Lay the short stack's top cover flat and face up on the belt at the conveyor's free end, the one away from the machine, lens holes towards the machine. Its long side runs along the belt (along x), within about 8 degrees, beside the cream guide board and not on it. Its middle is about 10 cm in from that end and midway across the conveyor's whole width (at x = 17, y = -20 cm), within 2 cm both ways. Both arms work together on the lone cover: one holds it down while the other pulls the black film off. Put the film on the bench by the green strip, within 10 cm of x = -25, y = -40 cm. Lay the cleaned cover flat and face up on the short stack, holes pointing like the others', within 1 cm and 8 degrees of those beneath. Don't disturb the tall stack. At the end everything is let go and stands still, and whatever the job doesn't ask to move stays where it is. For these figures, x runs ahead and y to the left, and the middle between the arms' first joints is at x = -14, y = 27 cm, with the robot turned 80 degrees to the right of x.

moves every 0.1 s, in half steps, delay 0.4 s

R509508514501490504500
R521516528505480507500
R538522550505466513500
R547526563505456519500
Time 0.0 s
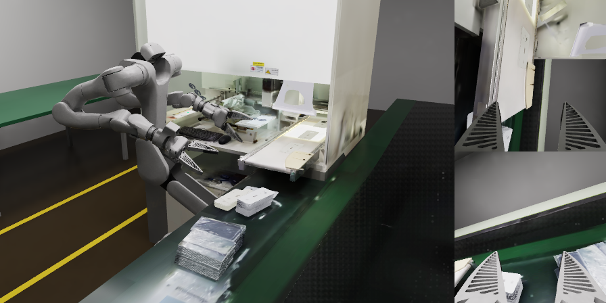C520 R485650630588534467456532416119e334618695 L528654749585538464537408490119e370615795

R550524567501452521462e588608337
R550524558496452523462e605584313
R544526550492454524482
R543524541488456526505
R539524537486458526500e618466302
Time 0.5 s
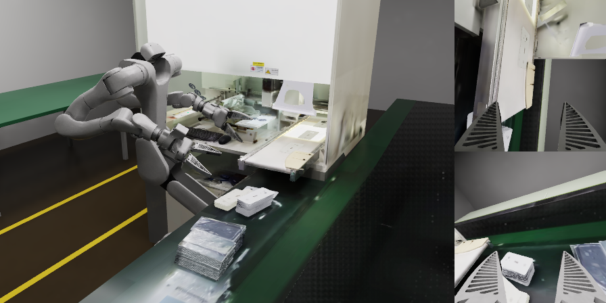C520 R491657641588546492474533409109e343632677 L528654749585538464537408490119e370615795

R538522528484458525500e606412298
R533526524481460530500
R534522517479462529500
R540508498478470521500
R543496495481474518500e642430440
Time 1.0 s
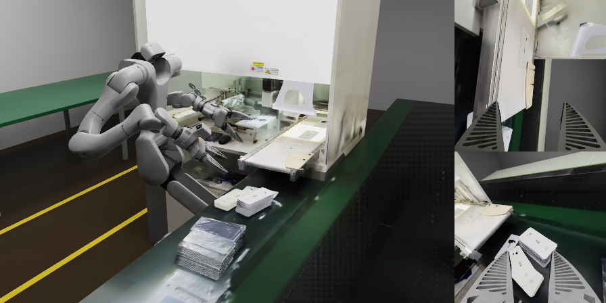C520 R500665658571566524505529404080e371639633 L528654749585538464537408490119e370615795

R544494498481474518500e656458472
R545494507480470520500e671468494
R548492514482470520500e670466509
R549490516483470517500e656454517
R549490516484474514500
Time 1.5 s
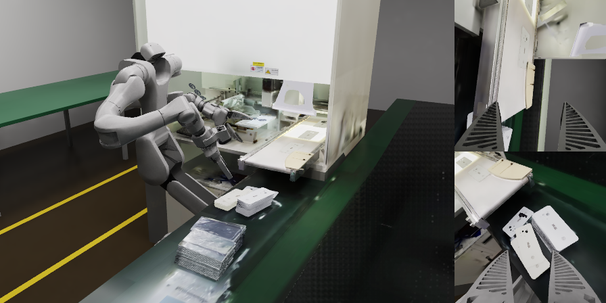C520 R501676668542584534527524407080e401618606 L528654749585538464537408490119e370615795

R537500520483476517500
R537512525480474520500
R542520527479472523500
R541550530476478509500e610426572
R540578532473486495500
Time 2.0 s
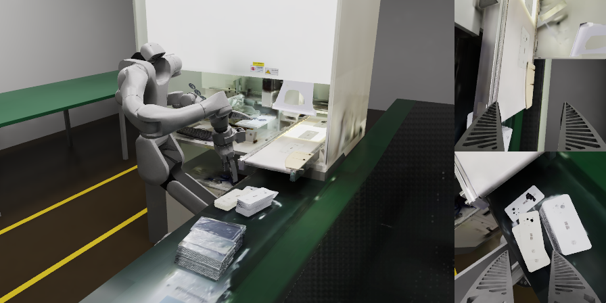C520 R504682673513595528544520413080e436609609 L528654749585538464537408490119e370615795

R522572526482496487500
R508550516495504481500
R496526506500504487500e481500477
R491512499e495490491
R507494502
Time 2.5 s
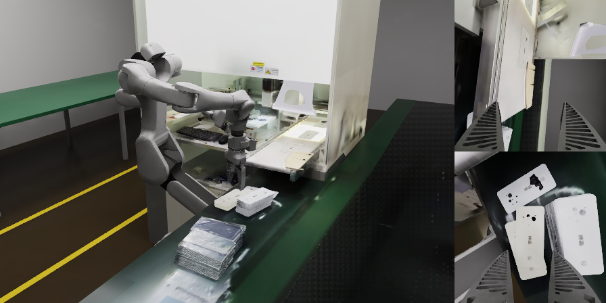C520 R511697678499600509557508418080e460594621 L528654749585538464537408490119e370615795

R503498503
hold
hold
hold
hold
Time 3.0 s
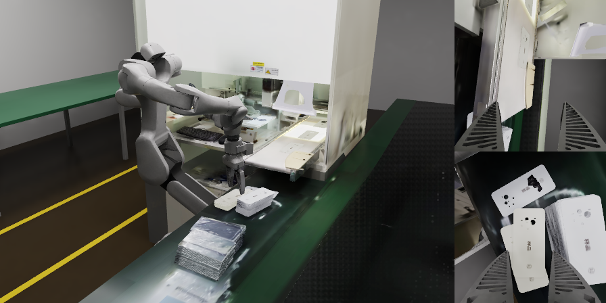C520 R511703679506600507556502417080e458595619 L528654749585538464537408490119e370615795

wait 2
R500504500
R500508500
R500512500
R497514499e505490502
R496516500e505486502
R509506501
R505508502
R500512500
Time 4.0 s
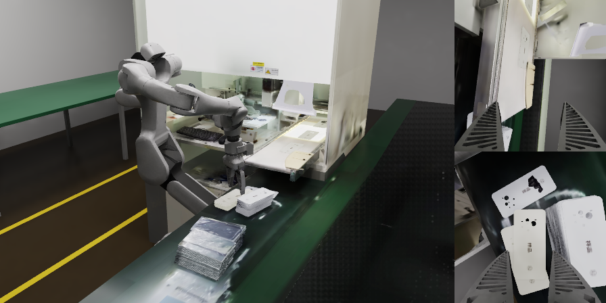C520 R510704680506600507555503417080e458596620 L528654749585538464537408490119e370615795

R498514501
R498514501e506496504
R498514501e506494504
R506508500500500500500
R504510499
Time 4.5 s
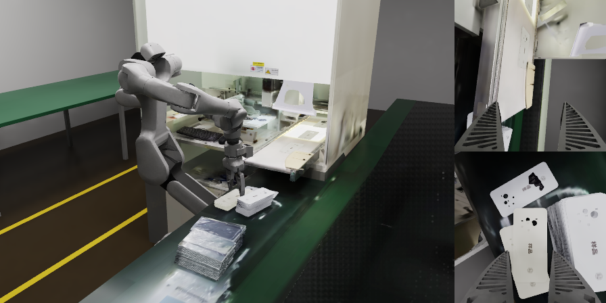C520 R511706680507600507556503417080e459594620 L528654749585538464537408490119e370615795

R501512497
R497512499
R497510499
R497508499
R497506499
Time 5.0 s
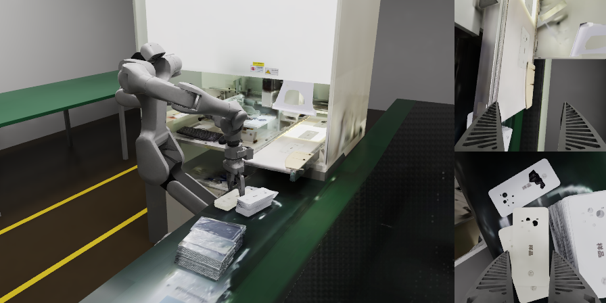C520 R511709681506600508555503417080e460594621 L528654749585538464537408490119e370615795

R499506498
R499506498
R497504499e503490501
R500504500e504490500
R500500500
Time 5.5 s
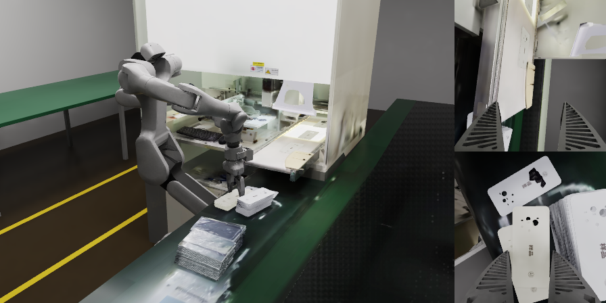C520 R511710681506600508555503417080e460595621 L528654749585538464537408490119e370615795

R500500500
hold
hold
R502500499500500500476
R502500499500500500476
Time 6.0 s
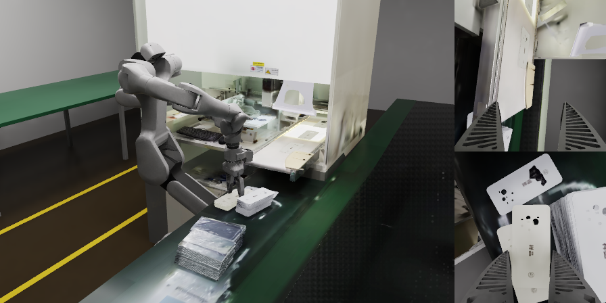C520 R510711680506600508556503417081e460594621 L528654749585538464537408490119e370615795

R504500494497500499495
R502498495500500500495
R501498497500500500495
R497500499500500500505
hold
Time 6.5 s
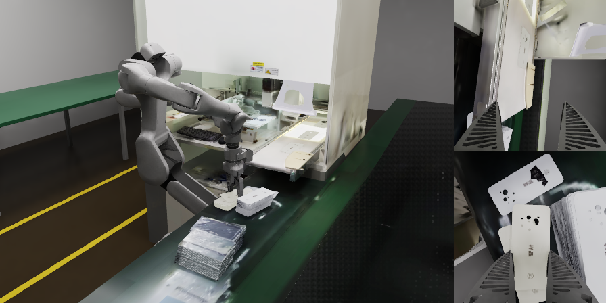C520 R510711681505600508556504417069e460594621 L528654749585538464537408490119e370615795

hold
hold
hold
R498496501
R499492503
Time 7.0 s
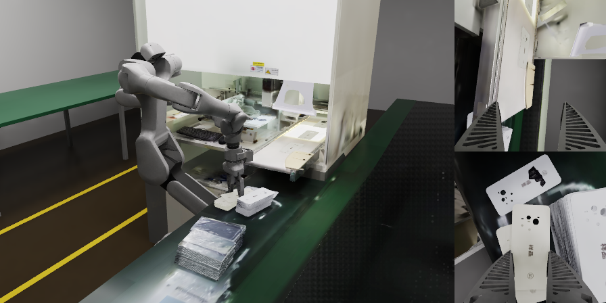C520 R511711680506600507556503417069e460594621 L528654749585538464537408490119e370615795

R500486500
R502480499
R493462498504494500500
R485446501506488500500
R490414508512478498500
R494390519516472498500
R519390533515474499500
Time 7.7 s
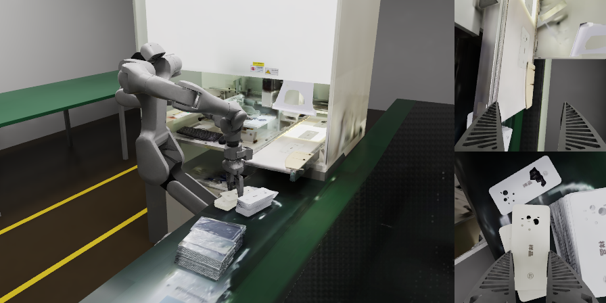C520 R509708681505600508556504417069e460592620 L528654749585538464537408490119e370615795

R541400547512476498500
R562418562509480497500e545440545
R573432569507484495500e553440561
R593442576504486492500
R594454580502488493500
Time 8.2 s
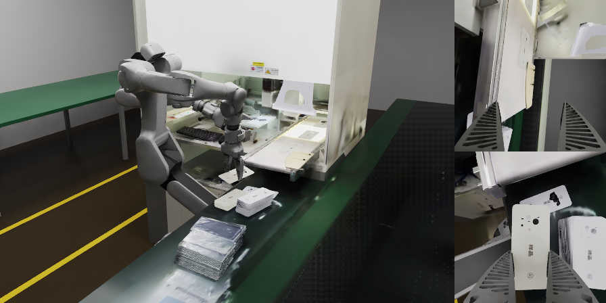C520 R509686687502598521571513431069e459582617 L528654749585538464537408490119e370615795

R592468585502488493500
R594476587502490493500
R588488580500492494500
R581498574498492494500
R570512568495492493500
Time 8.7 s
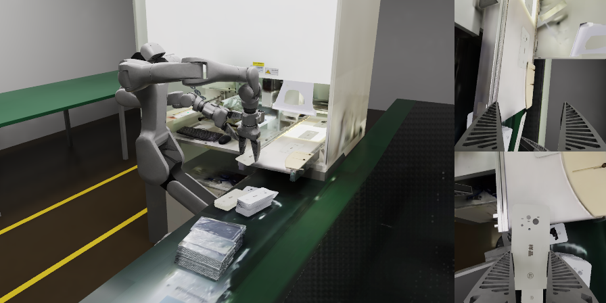C520 R528672704502597526580514441069e471572634 L528654749585538464537408490119e370615795

R561522565495492491500
R540532551495490491500
R523538538495490493500
R508526521499494496500
R500510513
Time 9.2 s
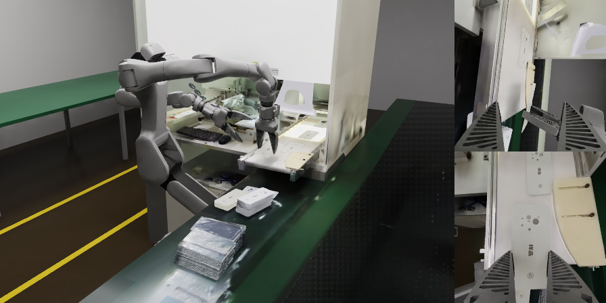C520 R550671720506597524584508446069e479574660 L528654749585538464537408490119e370615795

R500502504
R498502505
R500502504
R498500507
R500500504
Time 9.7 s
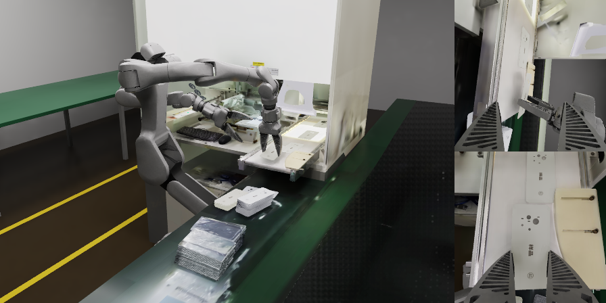C520 R554676725509597522587503450069e479579670 L528654749585538464537408490119e370615795

hold
hold
hold
hold
R500508500
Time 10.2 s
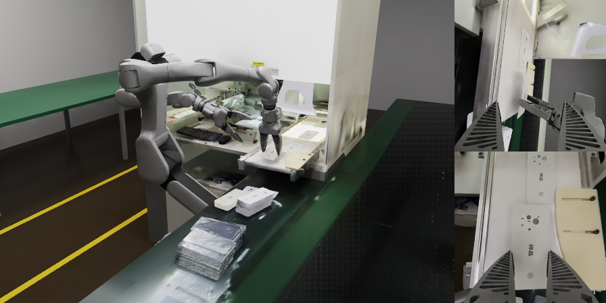C520 R554676725509597522587503450069e479580670 L528654749585538464537408490119e370615795

R499514498
R500516496
R502514495
R504514492
R502514493
R500512494
R502510493e498516505
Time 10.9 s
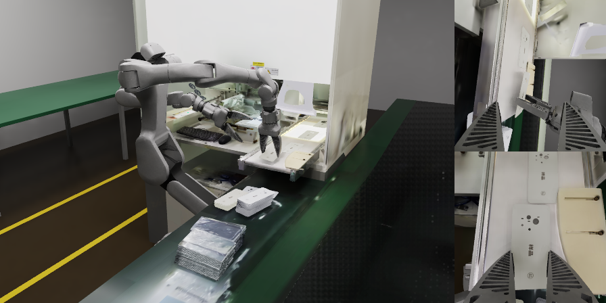C520 R554678726509597523587504451069e479581670 L528654749585538464537408490119e370615795

R500510494e498518507
R492512496499502503514
R496506495498500501513
R499502496498500501508
R500500496
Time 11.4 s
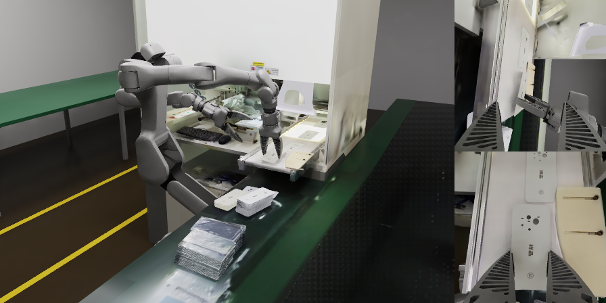C520 R555680726510597523587502451069e478583670 L528654749585538464537408490119e370615795

R500500496
R500502496
R500502496
hold
hold
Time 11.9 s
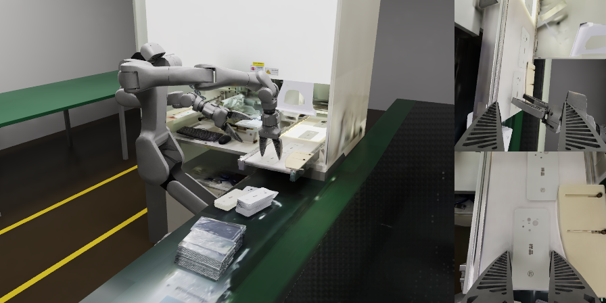C520 R554681726509597522587503451080e478584671 L528654749585538464537408490119e370615795

hold
R500494500
R500488500
R500478500
R501470502
R490470485500500500460
R481476467500502500460
R463482424500504500462
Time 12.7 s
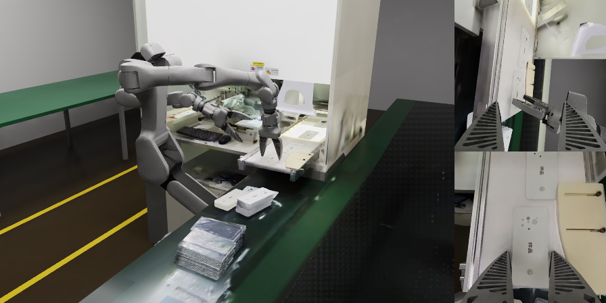C520 R554680725509597521587503450080e478584670 L528654749585538464537408490119e370615795

R447488398503504501487
R442518391504504499494
R442548402503504497500
R448586440507502497500
R460610472509500497500
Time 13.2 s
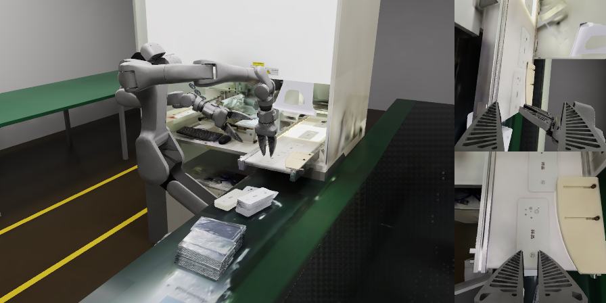C520 R548676716509597521587503450025e478579657 L528654749585538464537408490119e370615795

R476624505509496495500e465596470
R490626529510492492500e473600495
R493596543511492496500
R501564538507492497500
R506528528506494498500
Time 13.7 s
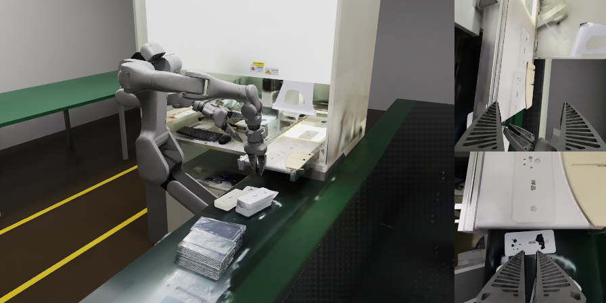C520 R538693699513596524586501450021e469587632 L528654749585538464537408490119e370615795

R499510515
R501500504
hold
hold
hold
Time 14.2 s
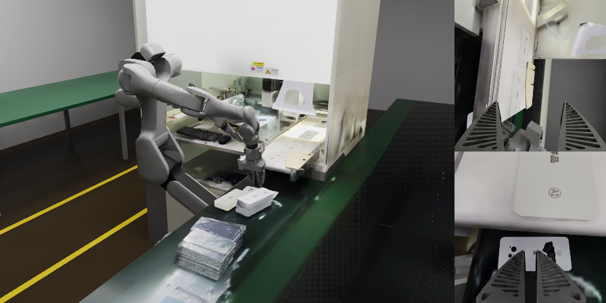C520 R537711706515594531589500455021e466601633 L528654749585538464537408490119e370615795

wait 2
R501504502
R501508504
R500510506
R500508504
R500508504
R501510504
R502510506
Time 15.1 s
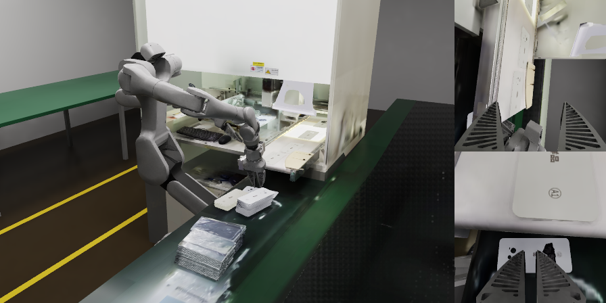C520 R538712706515594531589500455021e466601634 L528654749585538464537408490119e370615795

R500506504
R500506504
R501508502
R499508503
R499506503
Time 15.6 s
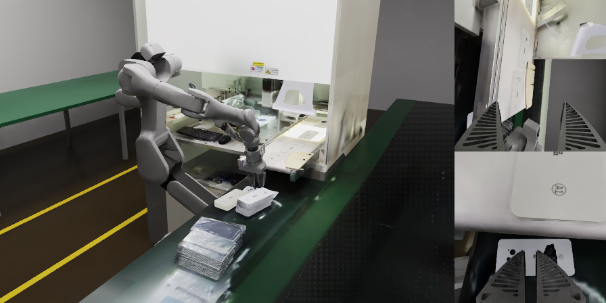C520 R538714707515594531589500455021e466603635 L528654749585538464537408490119e370615795

R501504502
R500504500
hold
R500502500
R502502499
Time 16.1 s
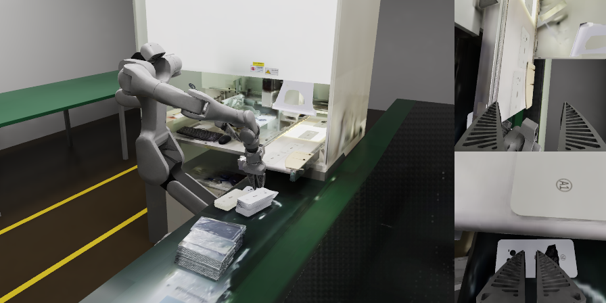C520 R538715708515594531589501455021e466604635 L528654749585538464537408490119e370615795

R500502500
R499502503
R501502502
R501502502
R500504500
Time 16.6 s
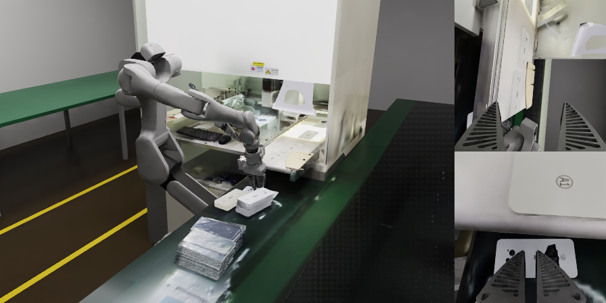C520 R538716707515594531589500455021e466604636 L528654749585538464537408490119e370615795

hold
R500500500
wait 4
R500502500
R493502503
R485502506
R487502505
R483502506
R479502508
R477502507
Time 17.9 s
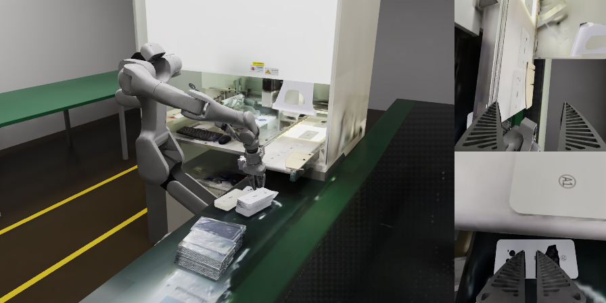C520 R538716708516594531590499455021e466604636 L528654749585538464537408490119e370615795

R479502506
R481502505
R481502505
R484502504
R488502502
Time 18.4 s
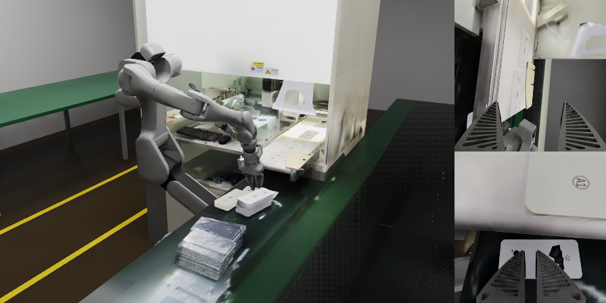C520 R536716709516594531590499456021e465604634 L528654749585538464537408490119e370615795

R492502501
R492502501
R492502501
R492502501
R494502500
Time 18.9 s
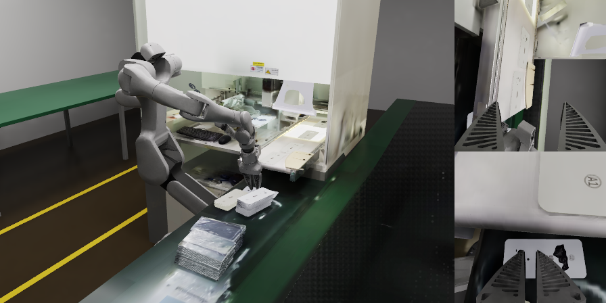C520 R534716709516594531590499456021e465605634 L528654749585538464537408490119e370615795

R494502500
R494496500
R494492500
R499486496501500502479
R506480493500500500479
R533474479501500497500
R556474468505500496500
R550482473
R548490474503500497500
R561494469505498496500
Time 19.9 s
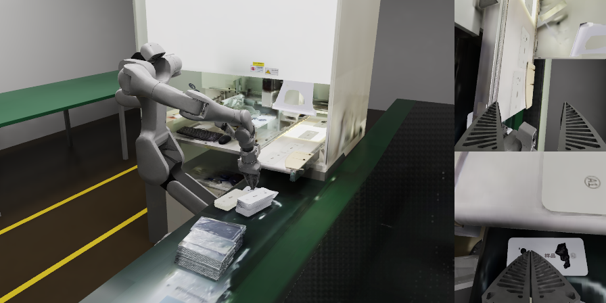C520 R533714709514594532590501456000e465604633 L528654749585538464537408490119e370615795

R553494476
R550494479503498497500
R557496475506496498500
R549496477e504518522
R539504485503500497500
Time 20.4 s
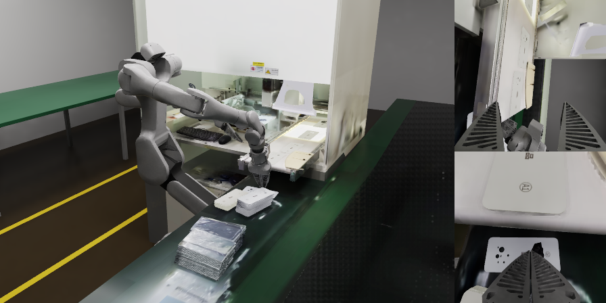C520 R545712702516592535590501456000e466602634 L528654749585538464537408490119e370615795

R533510492504500499500
R533510492504498499500
R530506495
R518504497
R510508503
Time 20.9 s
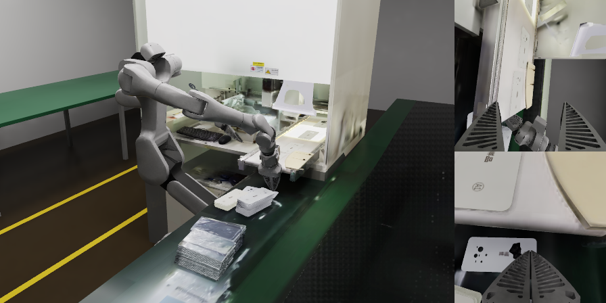C520 R556712697517591539591501458000e467605639 L528654749585538464537408490119e370615795

R508512504
R506514504
R504512505
R504510505
R503510503
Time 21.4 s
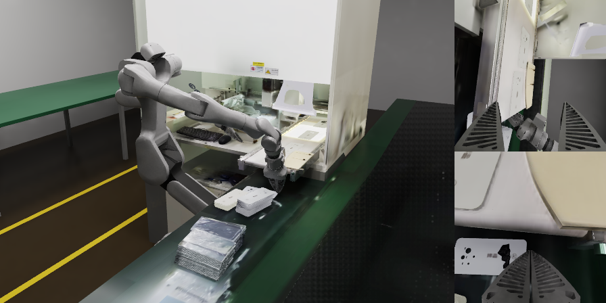C520 R561713696517590540591501458000e469608646 L528654749585538464537408490119e370615795

R501510504
R501508502
R500504500
hold
hold
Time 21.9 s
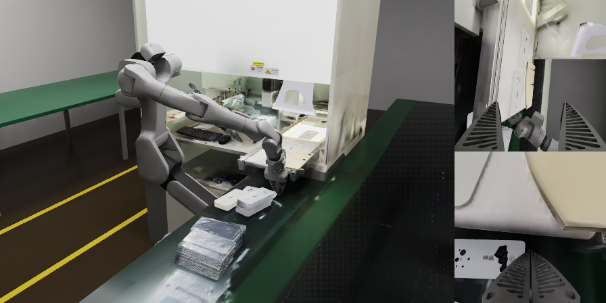C520 R562716696517590540591501458000e469611651 L528654749585538464537408490119e370615795

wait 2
R502502499
hold
R496502501
R493502503
R500500500
hold
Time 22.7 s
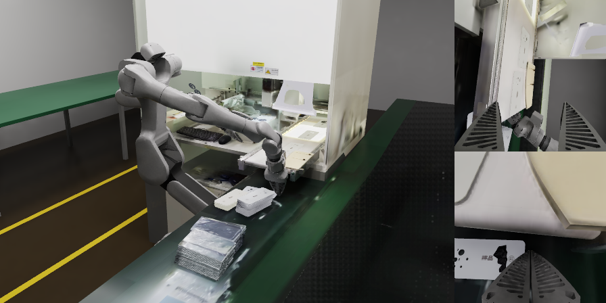C520 R562717697517590540591501458000e469612652 L528654749585538464537408490119e370615795

hold
hold
hold
R494500502e497496482
R491500503e497492474
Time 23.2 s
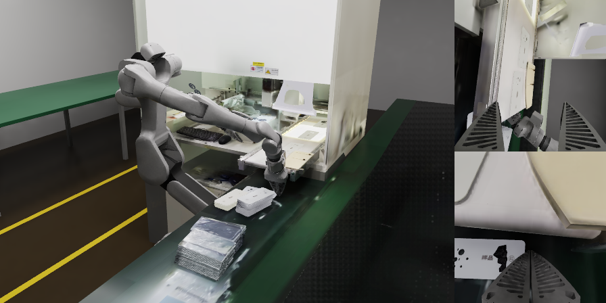C520 R562717696517590540591501458000e469611652 L528654749585538464537408490119e370615795

R500500500
R500500500500500500500
hold
R500498500
hold
hold
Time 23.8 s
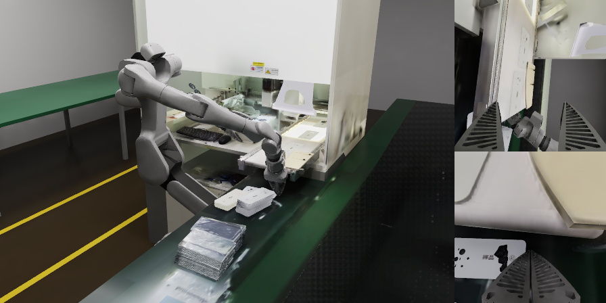C520 R562717696517590540591501459000e469611650 L528654749585538464537408490119e370615795

hold
hold
R500498500
R496498501
R489498504
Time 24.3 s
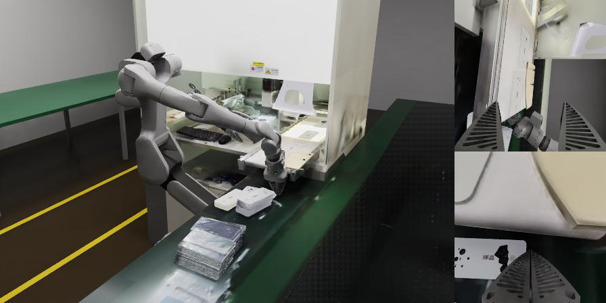C520 R562717697518590540591500459000e469610649 L528654749585538464537408490119e370615795

R481498507
R484498504
R487498500
R487498500
R485498501
R488498502
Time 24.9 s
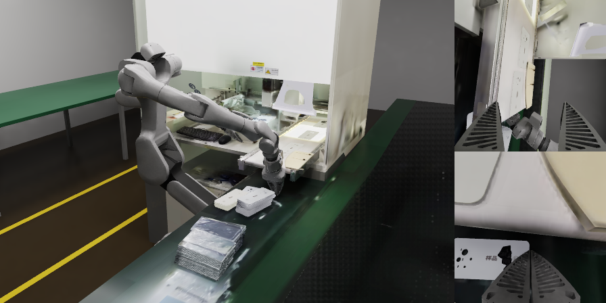C520 R560717698518590540591500459000e468609646 L528654749585538464537408490119e370615795

R490498502
R488498502
R488498502
R492498501
R496498500
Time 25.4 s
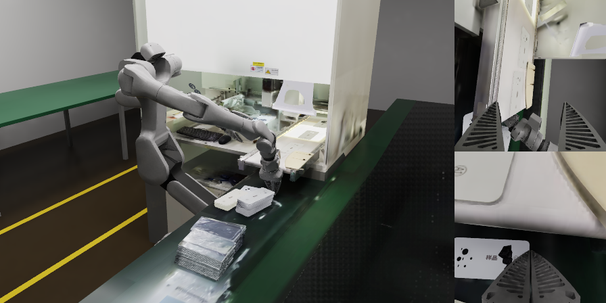C520 R557717699518590540591500459000e467608642 L528654749585538464537408490119e370615795

hold
hold
hold
hold
hold
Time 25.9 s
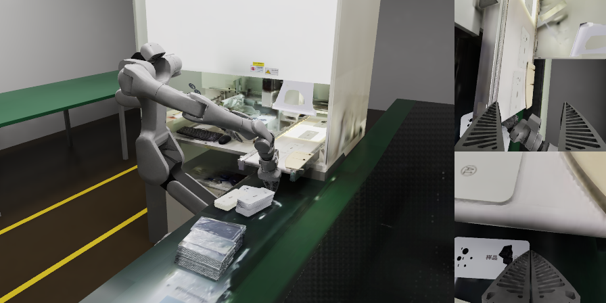C520 R555717700518590540591500459000e467608641 L528654749585538464537408490119e370615795

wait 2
R505498502
R513498506
R514498516
R515498524
R500500500
R500500500
R504500492
R505500496
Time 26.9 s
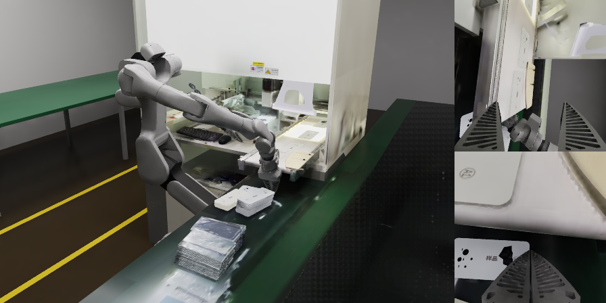C520 R556717700517590539591501459000e467608642 L528654749585538464537408490119e370615795

hold
hold
R502496499
R502492499
R508492510
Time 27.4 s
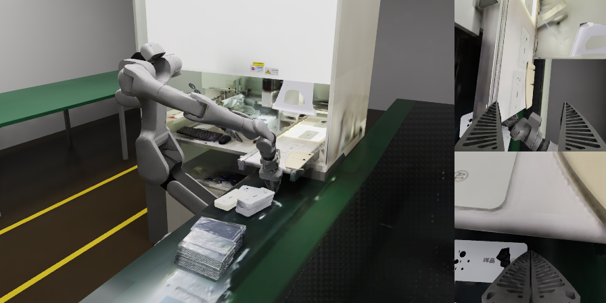C520 R557717700518590540591500459000e468609643 L528654749585538464537408490119e370615795

R514494516
R511498513
R505502507
R497502503
R489500506
R481498507
R470498511
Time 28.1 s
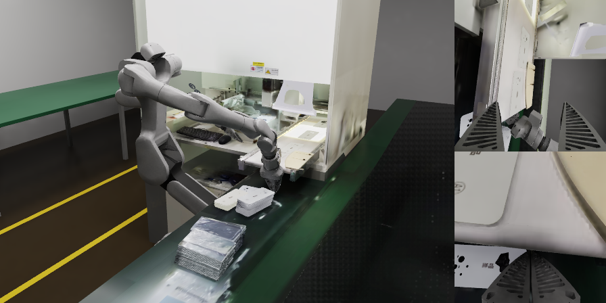C520 R558717702518590539591500459000e468609645 L528654749585538464537408490119e370615795

R461498515
R459498515
R456498514
R500500500500500500500
R500500500
